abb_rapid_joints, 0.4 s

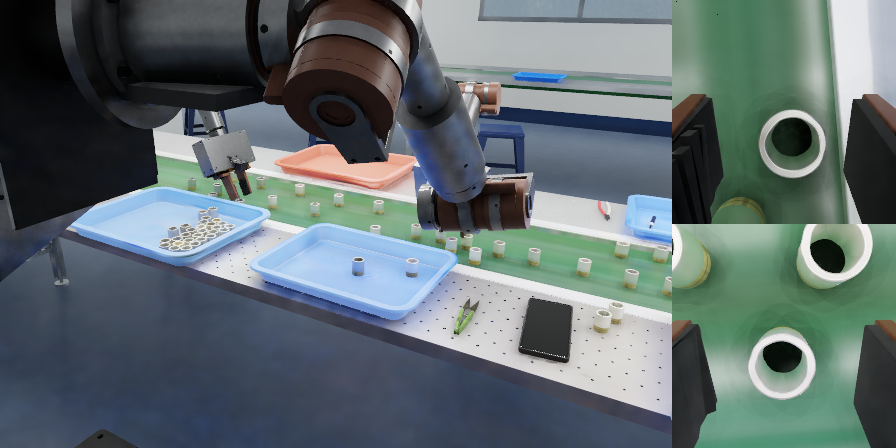R joints -49 78 90 -70 8 96 13, 648 -319 49, 26 -2 -96, -9 -100 0, 41. L joints -139 -74 135 -60 -64 77 58, 607 221 44, -4 -42 -90, -100 7 1, 37. Camera -392 -647 478, 80 47 -37, 51 -86 0
T_ROB_R: MoveAbsJ [-49.5,77.9,89.7,-70.1,8.0,95.9,13.3], vmax, fine, tool0;
T_ROB_R: g_MoveTo 40.9;
T_ROB_L: MoveAbsJ [-138.5,-73.9,134.5,-60.2,-63.7,77.3,57.9], vmax, fine, tool0;
T_ROB_L: g_MoveTo 37.4;

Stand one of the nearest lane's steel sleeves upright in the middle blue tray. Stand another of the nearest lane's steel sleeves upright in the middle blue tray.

T_ROB_R: MoveAbsJ [-50.6,78.1,89.7,-67.8,8.0,92.8,13.1], vmax, fine, tool0;
T_ROB_R: g_MoveTo 37.8;
T_ROB_L: MoveAbsJ [-137.7,-75.1,134.7,-57.1,-63.1,75.4,60.1], vmax, fine, tool0;
T_ROB_L: g_MoveTo 33.5;
